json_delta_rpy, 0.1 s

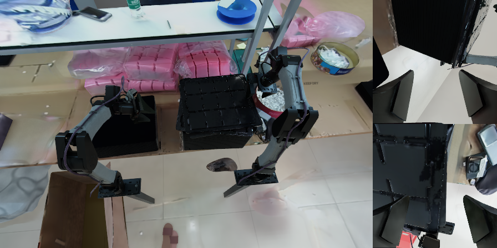R 358 -373 1068, 31 21 -93, 8 -98 -19, 87. L 314 169 1025, 22 -82 -52, 5 -52 85, 73. Camera -159 3 1767, 48 -2 -88, -8 -100 -2

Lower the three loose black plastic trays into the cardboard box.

{"right": {"position": {"x": -1.8, "y": -0.2, "z": -12.0}, "rotation": {"roll": 0.1, "pitch": 0.3, "yaw": 0.1}}, "left": {"position": {"x": 4.2, "y": -20.3, "z": -7.0}, "rotation": {"roll": -4.4, "pitch": 0.4, "yaw": -1.2}, "grip": 0.83}}
